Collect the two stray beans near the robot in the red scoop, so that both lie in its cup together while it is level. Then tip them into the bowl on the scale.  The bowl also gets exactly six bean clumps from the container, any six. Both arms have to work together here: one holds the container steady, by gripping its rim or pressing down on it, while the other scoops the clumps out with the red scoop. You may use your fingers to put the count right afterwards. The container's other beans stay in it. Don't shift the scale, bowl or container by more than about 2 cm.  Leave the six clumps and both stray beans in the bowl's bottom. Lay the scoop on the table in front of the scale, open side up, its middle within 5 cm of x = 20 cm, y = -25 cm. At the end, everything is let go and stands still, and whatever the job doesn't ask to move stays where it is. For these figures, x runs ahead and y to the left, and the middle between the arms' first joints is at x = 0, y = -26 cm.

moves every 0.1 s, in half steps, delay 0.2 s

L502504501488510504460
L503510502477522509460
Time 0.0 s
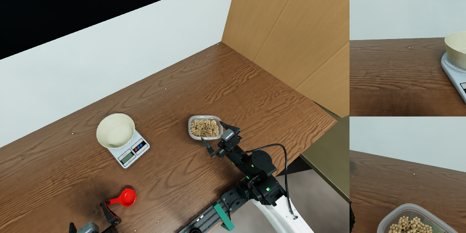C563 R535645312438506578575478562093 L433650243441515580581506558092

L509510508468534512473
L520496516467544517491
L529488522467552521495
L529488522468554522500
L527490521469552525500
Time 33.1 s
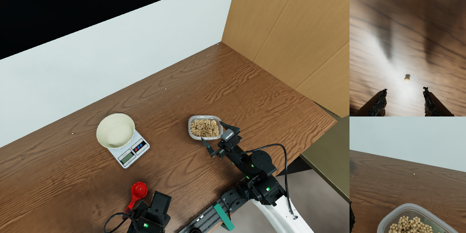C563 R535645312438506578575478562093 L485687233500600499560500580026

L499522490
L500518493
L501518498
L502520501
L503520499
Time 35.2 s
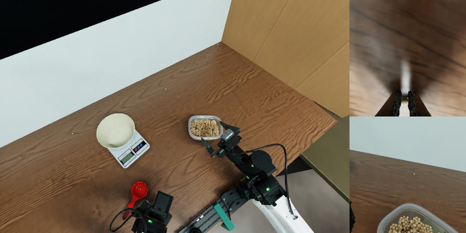C563 R535645312438506578575478562093 L486694234500600499560500580004

L493486500501508506497
L492470504506516506497
L484448520511524509497
L483428547519530508497
L476422568524534507497
L467424574526534508497
L460432574522536510497
L456436576521538512497
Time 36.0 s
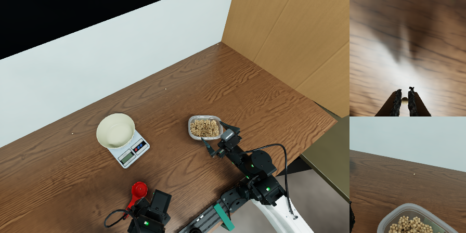C563 R535645312438506578575478562093 L483686236497600501569501572004

L452444579521538512497
L448454578520538513497
L446470577517538514497
L447482580517540514497
L462484561514532512497
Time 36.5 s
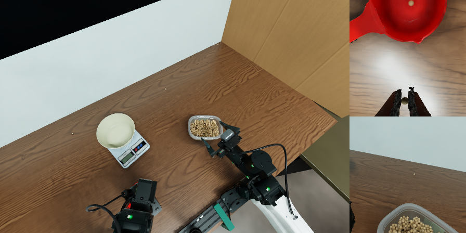C563 R535645312438506578575478562093 L474678248494599512581498559004

L469496549514530512497
L472506549515526510497
L471514543512524511497
L478512519503518509497
L486516507502516508497
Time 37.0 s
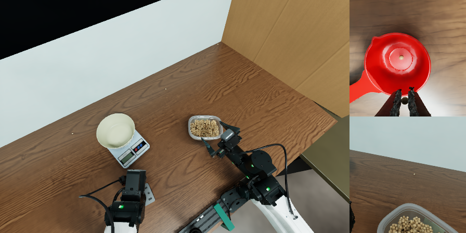C563 R535645312438506578575478562093 L468679259493597522590497544004

L487516508506512506497
L487518506506512506497
L488516504503510507497
L489514505504510505497
L490512508506508506497
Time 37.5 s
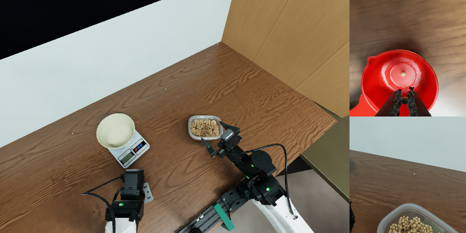C563 R535645312438506578575478562093 L467684261492597525593498537004

L489512505504508505497
L489510505504508505497
L491506503504506505497
L491500503
L492496504
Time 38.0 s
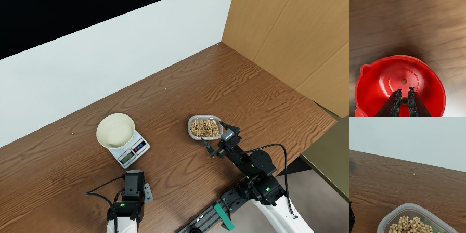C563 R535645312438506578575478562093 L466688261492596527595499532004

L491494506
L491494506
L491494506
L494494506
L495494504
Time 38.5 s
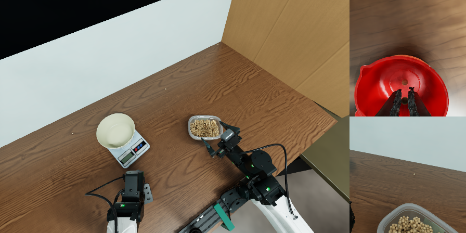C563 R535645312438506578575478562093 L466688261492596527595499531004

L495494504
L498496503
L499496504
L501496503
L501496503
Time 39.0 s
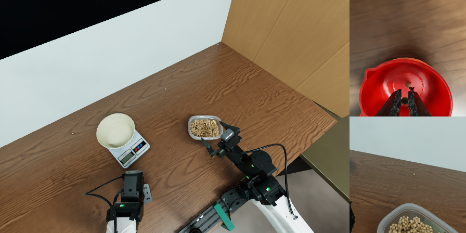C563 R535645312438506578575478562093 L465688261491596527595500531004

L501496503
L501496503
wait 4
L502498501500500500514
L502498501500500500508
hold
hold
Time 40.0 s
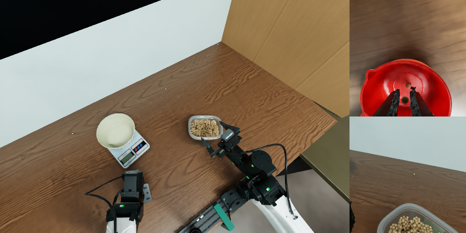C563 R535645312438506578575478562093 L465687261491596528595500531010

hold
hold
hold
L498484506
L498470511
L498448518
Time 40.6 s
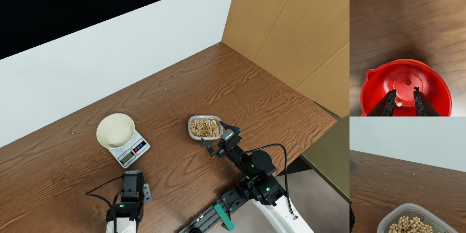C563 R535645312438506578575478562093 L465687261491596527595500531012

L500434522
L497438512
L495448504
L489468488514510497500
L485478480526522498500
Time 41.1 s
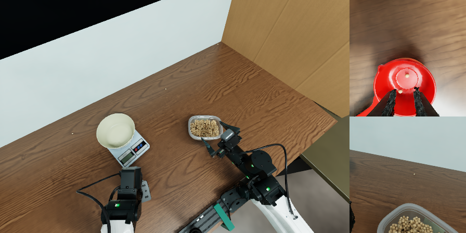C563 R535645312438506578575478562093 L465677262491596527595501531012

L486496467532534495532
L493514457528542495532
L498524456528546495516
L505526460528550495500
L511528462531552494500
